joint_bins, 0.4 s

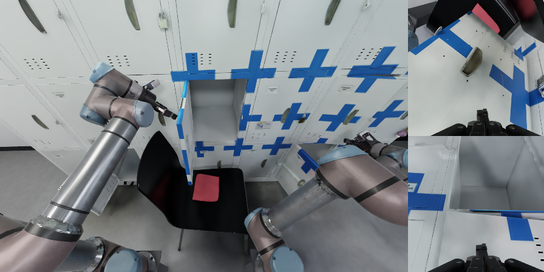R joints 21 -58 88 -144 -37 -60, 579 -850 235, 84 5 -55, -6 100 0, 0. L joints 73 -95 84 -103 -126 28, 501 124 518, 15 -66 -74, 81 51 -29, 0. Camera -51 -15 982, 68 1 -73, -1 -100 -2

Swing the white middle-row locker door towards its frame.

128 128 128 128 128 128 1 128 128 129 127 128 127 0
